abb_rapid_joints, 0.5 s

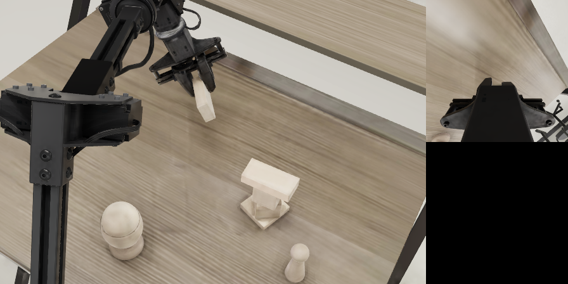R joints 25 41 -30 -22 81 -14, 422 135 73, 13 -36 -92, 66 -66 35, 14. Camera -3 -168 601, 52 34 -78, 55 -83 0
MoveAbsJ [25.5,41.0,-29.5,-22.5,81.2,-14.1], vmax, fine, tool0;
g_MoveTo 14.1;

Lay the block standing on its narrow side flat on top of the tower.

MoveAbsJ [27.8,34.0,-12.7,-51.3,85.6,10.3], vmax, fine, tool0;
g_MoveTo 0.0;
